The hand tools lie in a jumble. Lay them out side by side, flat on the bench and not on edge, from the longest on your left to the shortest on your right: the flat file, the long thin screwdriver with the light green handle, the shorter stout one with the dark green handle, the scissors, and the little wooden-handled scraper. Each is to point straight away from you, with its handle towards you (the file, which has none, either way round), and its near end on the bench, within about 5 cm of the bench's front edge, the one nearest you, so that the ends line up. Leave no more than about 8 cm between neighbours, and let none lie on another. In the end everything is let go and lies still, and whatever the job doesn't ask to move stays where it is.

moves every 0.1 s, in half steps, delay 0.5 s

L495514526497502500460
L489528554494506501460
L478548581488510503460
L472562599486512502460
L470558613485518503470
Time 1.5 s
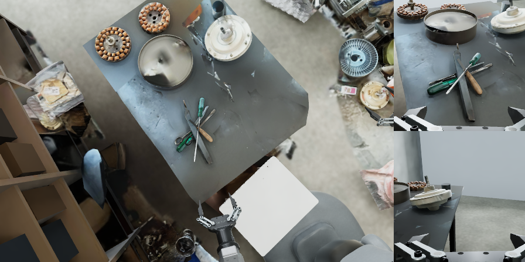C585 R654768304432527568570499571102e759776186 L516768219480559578597498525101e536716072

L466558615486518502483
L463552618488518503495
L463554618488518503500
L464552621489518502500
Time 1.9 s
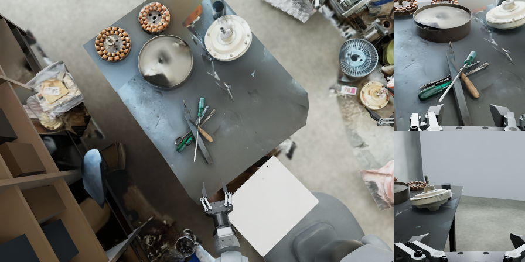C585 R654768304432527568570499571102e759776186 L515775232485562577598499520054e530694092

L464550621490518503500
L464544611493514502500
L466540605496512502500
L470530583498506503500
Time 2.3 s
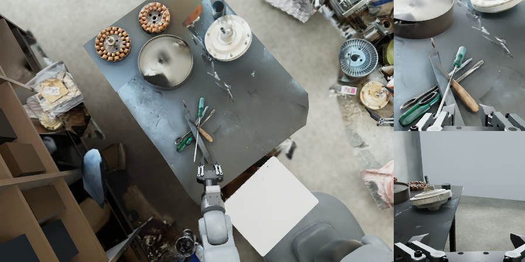C585 R654768304432527568570499571102e759776186 L512788256497570571600501504031e529687128

L474518563499502504500
L480502533
L488498509
L493498500
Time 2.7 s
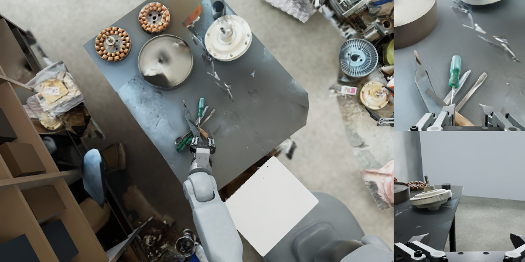C585 R654768304432527568570499571102e759776186 L509800279507575565600499490031e535698157

hold
hold
hold
hold
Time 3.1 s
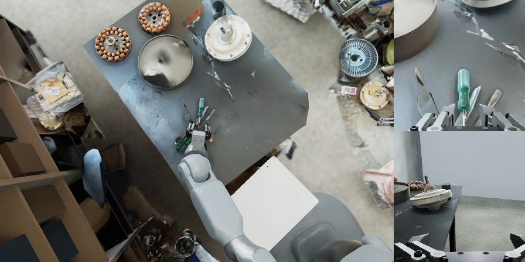C585 R654768304432527568570499571102e759776186 L506804289507576564599501488031e541709170

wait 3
L501512508
L503526520498502499500
L503528520
L494516518
L492506514
L499508512
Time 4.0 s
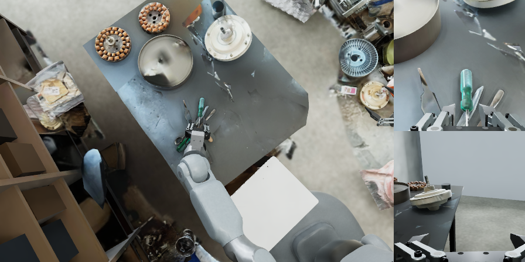C585 R654768304432527568570499571102e759776186 L505804290507576565599501488031e541710170

L498506509
L497504508
L496500505502500501469
L500500503502500501469
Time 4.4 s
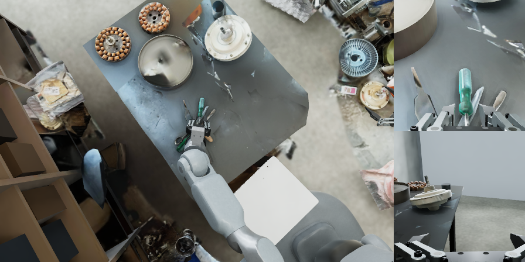C585 R654768304432527568570499571102e759776186 L506809293508577564599500487031e545718175

L499498502500500500480
L500498500500500500483
L497496500502500501483
L497494500500500500483
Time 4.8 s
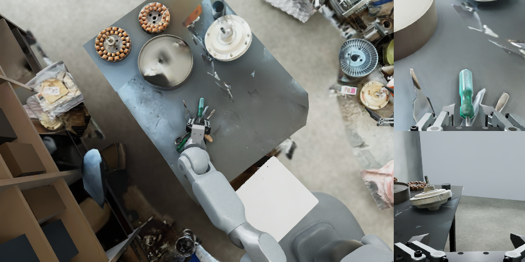C585 R654768304432527568570499571102e759776186 L506811294508577564599500487026e546721177

L497476500
L499460502
L497444500
L498442499
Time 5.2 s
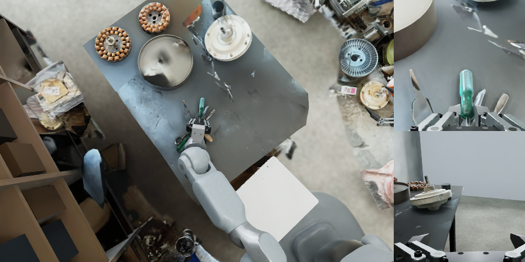C585 R654768304432527568570499571102e759776186 L506811295508577564599501487018e546721177

L498466499
L500492500
L501506496
hold
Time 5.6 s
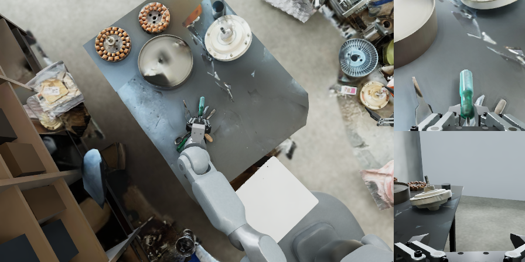C585 R654768304432527568570499571102e759776186 L506805295508576564599500487018e546717176

hold
L496498499
hold
hold
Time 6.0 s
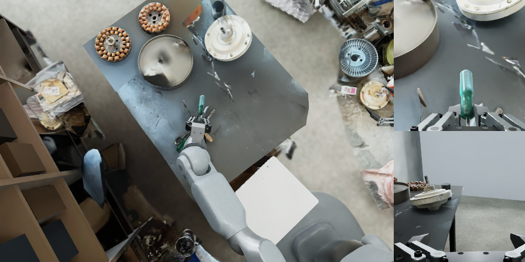C585 R654768304432527568570499571102e759776186 L506799295508576564599500487018e544712174

L517496491500510510490
L535494481497522520490
L561494473492536527490
L571500469487544533490
L570498468489546534490
L567498471489548534490
L561504469486550532490
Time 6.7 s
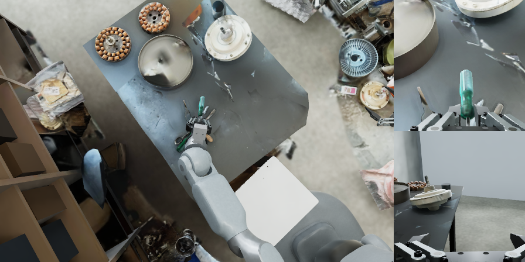C585 R654768304432527568570499571102e759776186 L507798293506577563598506482018e544708173

L559500472486550532490
L553498473487550530490
L552498474487550530490e520466503
L552502472485550529490e519472502
